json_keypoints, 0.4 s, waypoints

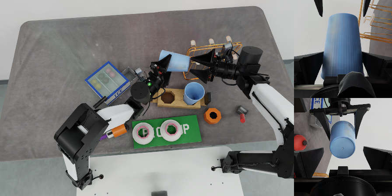R 365 -160 217, 38 90 -18, 9 16 98, 82. L 394 -78 200, 74 -66 12, -1 -20 -98, 75. Camera 35 33 796, 35 -2 -94, -8 -100 -1
{"right": {"points": [318.4, -268.9, 239.2, 360.0, -168.6, 167.1, 369.1, -152.2, 267.6]}, "left": {"points": [304.7, 1.3, 185.3, 393.4, -86.9, 153.4, 394.6, -68.3, 246.5]}}

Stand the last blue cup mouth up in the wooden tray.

{"right": {"points": [307.7, -290.0, 242.3, 348.1, -189.5, 169.2, 357.8, -172.7, 270.9]}, "left": {"points": [300.6, 0.1, 188.8, 392.4, -80.5, 157.3, 391.5, -74.2, 235.0]}}
